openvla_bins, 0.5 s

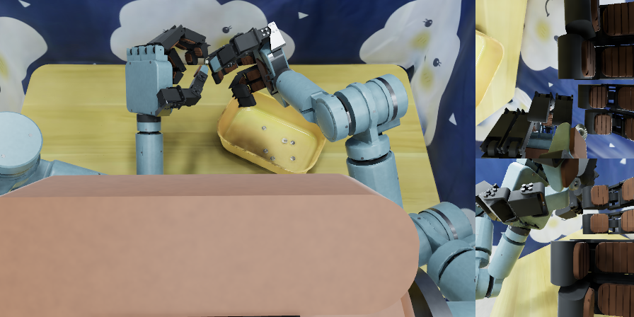R -47 -165 717, -95 30 -5, 10 14 -98, 20, tips -72 -79 103, -72 -107 109, -50 -119 108, -14 -81 62, 5 -92 53. L -59 -180 712, 80 -17 57, -25 -97 7, 8, tips -68 84 97, -69 107 104, -42 105 95, -12 82 61, 8 92 53. Camera 846, 1 -44 -90

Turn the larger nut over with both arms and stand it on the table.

126 127 130 128 128 128 39 128 128 128 128 128 128 128 128 128 128 128 128 128 128 128 128 128 128 128 128 128 11 128 128 128 128 128 128 128 128 128 128 128 128 128 128 128
